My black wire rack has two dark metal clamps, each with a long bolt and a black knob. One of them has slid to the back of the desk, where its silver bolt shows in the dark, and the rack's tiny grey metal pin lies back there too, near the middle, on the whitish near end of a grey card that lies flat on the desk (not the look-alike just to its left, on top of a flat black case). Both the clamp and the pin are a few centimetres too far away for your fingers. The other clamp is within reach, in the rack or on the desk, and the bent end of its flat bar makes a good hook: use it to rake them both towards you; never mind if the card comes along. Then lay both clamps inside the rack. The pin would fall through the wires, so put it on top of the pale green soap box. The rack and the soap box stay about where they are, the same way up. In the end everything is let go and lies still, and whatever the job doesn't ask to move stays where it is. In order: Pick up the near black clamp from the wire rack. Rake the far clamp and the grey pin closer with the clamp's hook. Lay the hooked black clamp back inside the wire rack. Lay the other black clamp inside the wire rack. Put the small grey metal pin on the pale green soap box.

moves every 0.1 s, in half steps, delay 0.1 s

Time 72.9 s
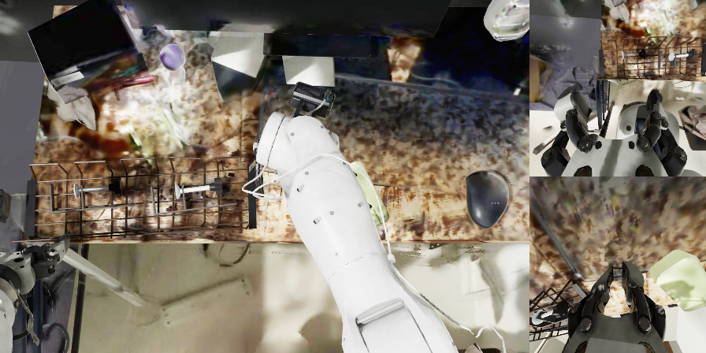C573 R518763341509596525595500468014e540679255 L416722299497577564600500504100e378671190

R500504498
R500504498
R501504496
R501504496
R499504496
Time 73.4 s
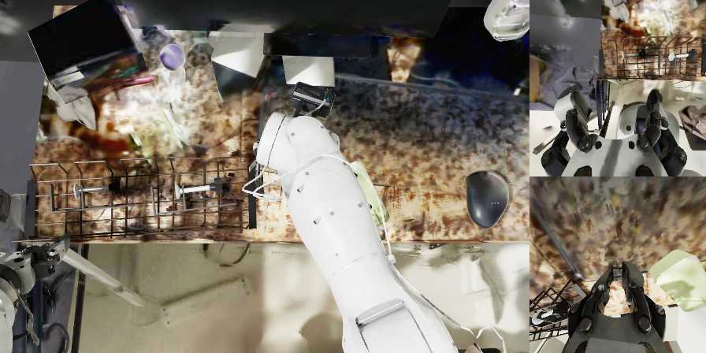C573 R518763341509596525595500468014e540679255 L416722299497577564600500504100e378671190

R500504498
R500504498
R501504496
R501504496
R500504498
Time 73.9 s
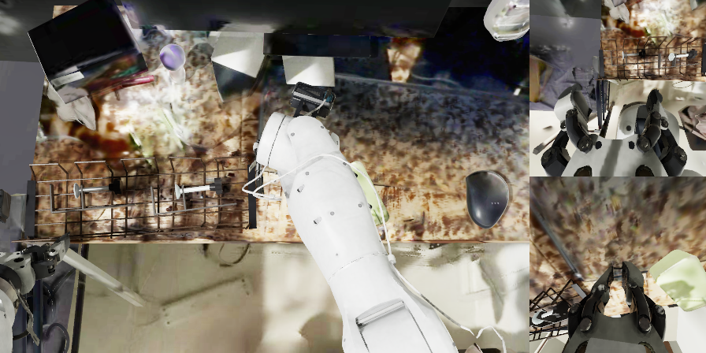C573 R518763341509596525595500468014e540679255 L416722299497577564600500504100e378671190

R500504498
R501504496
R501504496
R500504498
R500504498
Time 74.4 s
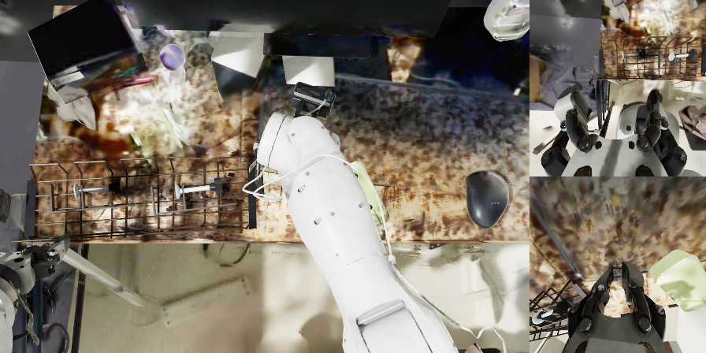C573 R518763341509596525595500468014e540679255 L416722299497577564600500504100e378671190

R501504496
R501504496
R499504496
R500504498
R500504498
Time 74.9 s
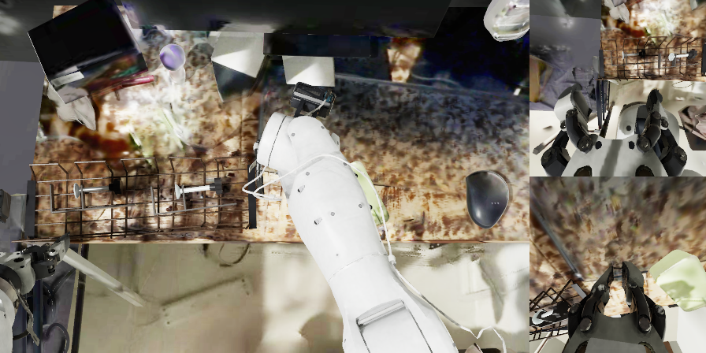C573 R518763341509596525595500468014e540679255 L416722299497577564600500504100e378671190

R499504496
R499504496
R502504498
R502504498
R499504496
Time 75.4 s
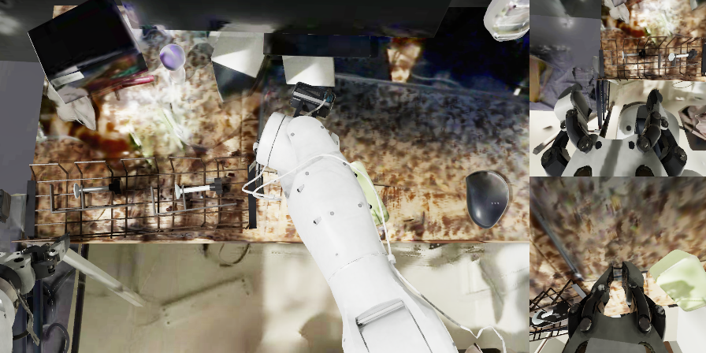C573 R518763341509596525595500468014e542680255 L416722299497577564600500504100e378671190

R499480496
R501458496
R512432502504490499490
R520418497504482499490
R537448487506474499490
R544476482506466499490
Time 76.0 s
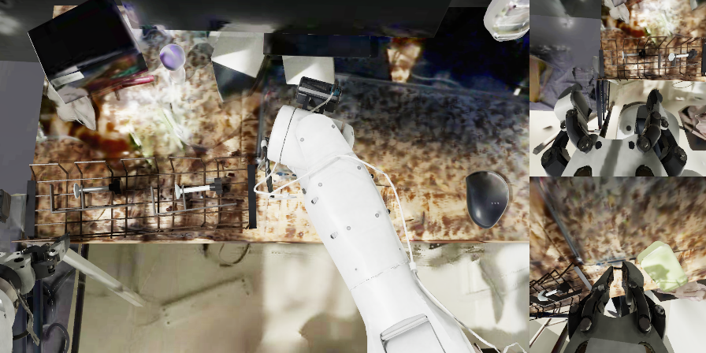C573 R522750337505597525598500479014e552686251 L416722299497577564600500504100e378671190

R551496473502464500490
R549494473502464500490
R551494473502466500490
R549494473502466500490
R547494475502468500490
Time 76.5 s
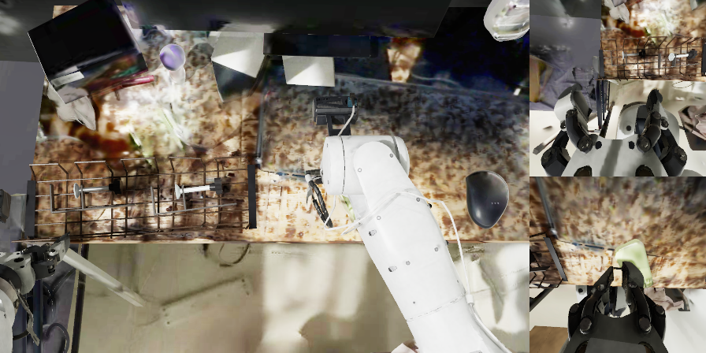C573 R535750329497597525599500512014e568692243 L416722299497577564600500504100e378671190

R542494480502472502490e568494482
R531494488502480502490e557488490
R522504499504488497490
R507510505504494499490
R502514502502496500490
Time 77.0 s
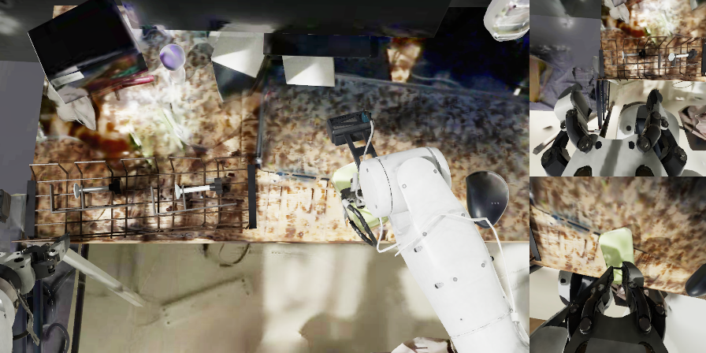C573 R542751325493597525596500527014e579692239 L416722299497577564600500504100e378671190

R502512500502496500490e519490503
R500504502e521486507
R503500508
R497502510
R497508508
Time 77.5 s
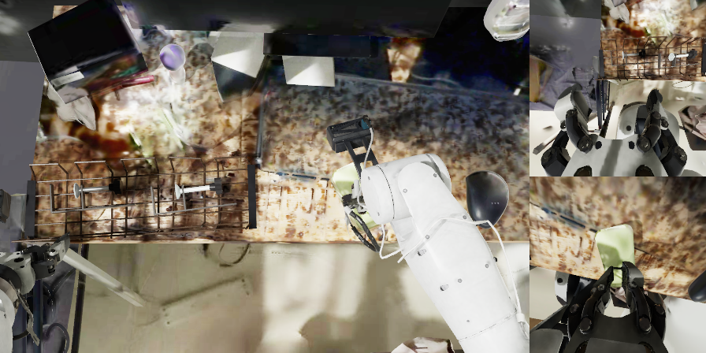C573 R543755324493597524596500529014e582691239 L416722299497577564600500504100e378671190

R495508509
R495502507e507490509
R495498505e509490509
R500498502502498498519
R499498504502498500519
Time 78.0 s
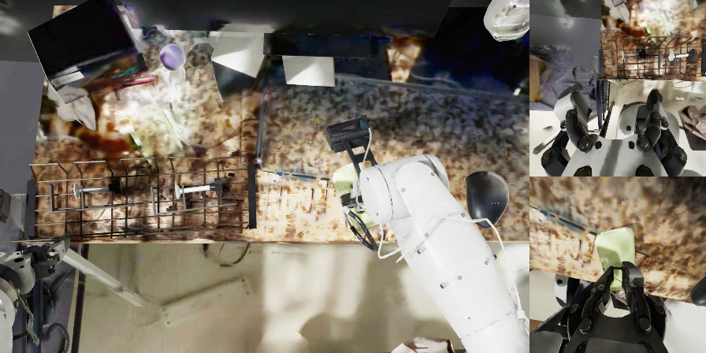C573 R543756324492597525596500529016e582690239 L416722299497577564600500504100e378671190

R499498504500500500515
hold
hold
hold
hold
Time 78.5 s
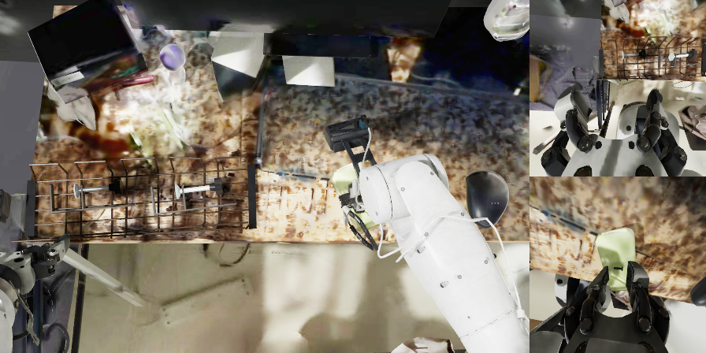C573 R543756325492597525596500529031e583689239 L416722299497577564600500504100e378671190

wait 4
R500476500
R500454500
R507426495508502503511
R516408484515504504511
R532418457523508505522e589480441
R542432438531512506516e605476411
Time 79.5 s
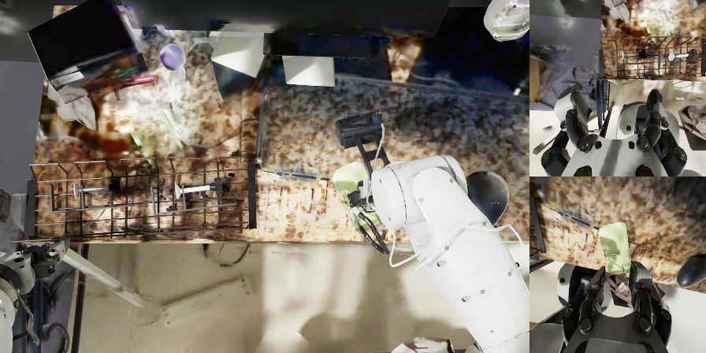C573 R545741321492595531597500526043e590687235 L416722299497577564600500504100e378671190

R552442424531512504524
R546442423531510508517
R545444429529510506522
R543450429527510504515
R531462445521508503514
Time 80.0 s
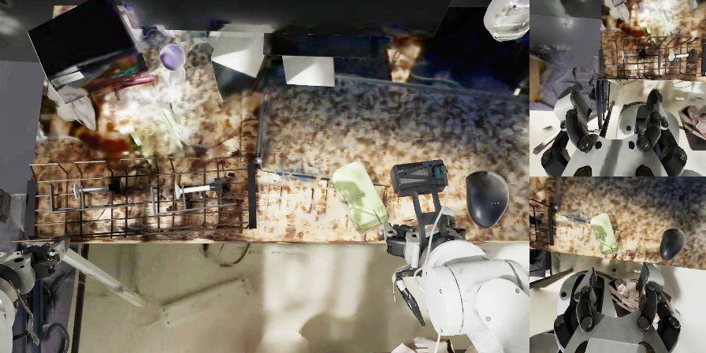C573 R557726305493582557599499514078e611680211 L416722299497577564600500504100e378671190

R522474458512506502508
R511486478506502503505
R503494494
R500496500
R498494502
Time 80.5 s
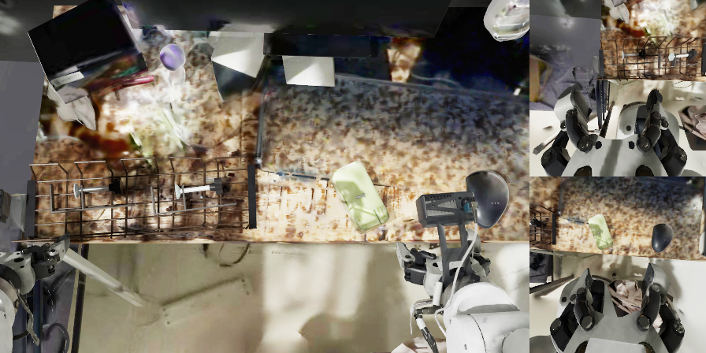C573 R562722298493577564600500510089e617673199 L416722299497577564600500504100e378671190

R498494502
R498494500
R498494500
R498496502
R498496502
R498496502
R498494500
R498494500
R498496502
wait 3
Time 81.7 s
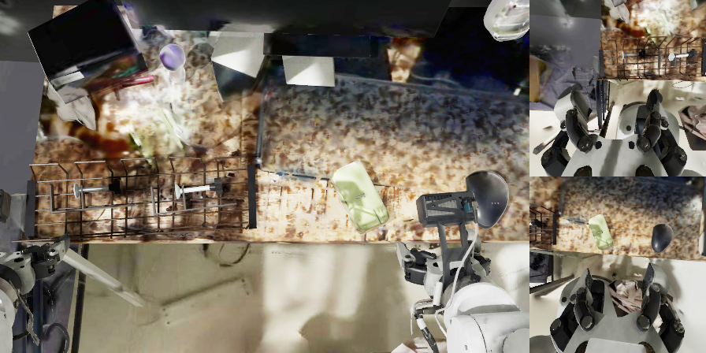C573 R562722298493577564599500510089e618673199 L416722299497577564600500504100e378671190

hold
hold
hold
hold
hold
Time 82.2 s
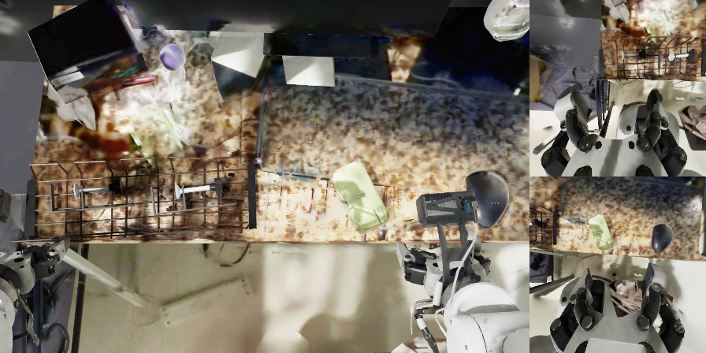C573 R562722298493577564599500510089e618673199 L416722299497577564600500504100e378671190

hold
hold
hold
hold
hold
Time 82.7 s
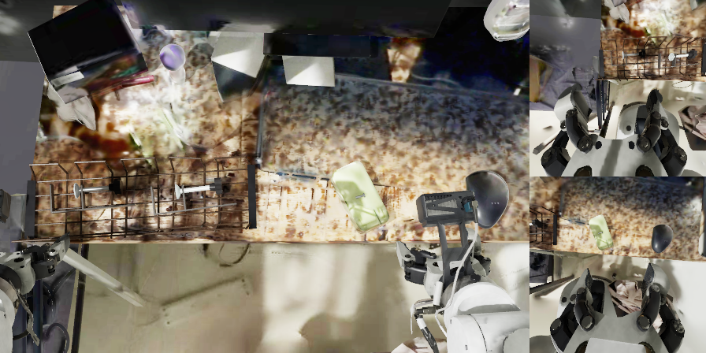C573 R562722298493576564599500510089e618673199 L416722299497577564600500504100e378671190

done
